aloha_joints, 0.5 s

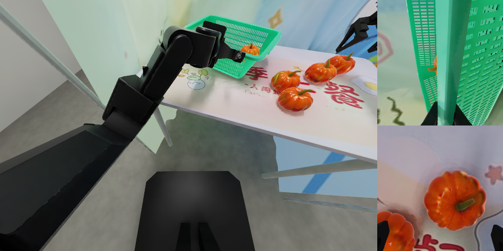R joints 67 124 -52 -48 -108 5 71, 645 -581 95, 22 -8 -97, -14 -99 5, 99. L joints 53 -3 -40 100 -28 -60 -48, 653 -70 104, 86 -39 -32, -25 21 -95, 12. Torso joints 200. Base. Camera 218 28 288, 50 0 -87, -1 -100 0
[0.930, -0.050, -0.699, 1.737, -0.486, -1.049, -0.838, 0.12, 1.175, 2.161, -0.914, -0.846, -1.887, 0.081, 1.243, 0.99, 0.200, 0.000, 0.000, 0.000]

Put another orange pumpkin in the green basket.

[0.930, -0.050, -0.699, 1.737, -0.486, -1.049, -0.838, 0.09, 1.175, 2.160, -0.909, -0.808, -1.886, 0.110, 1.248, 1.00, 0.200, 0.000, 0.000, 0.000]
